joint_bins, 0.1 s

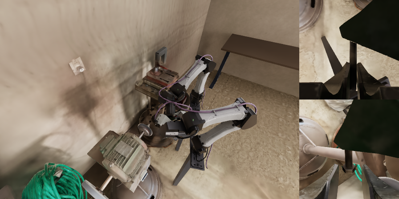R joints 50 94 61 -13 -42 -84, 210 174 1143, -18 83 -53, 55 53 64, 26. L joints 21 57 50 -66 34 32, 183 197 1153, 43 -43 -79, -34 -89 29, 7. Camera 223 581 1834, 14 -66 -73, -98 -21 0

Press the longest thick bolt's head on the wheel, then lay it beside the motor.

124 128 129 124 125 125 78 128 128 128 128 128 128 0
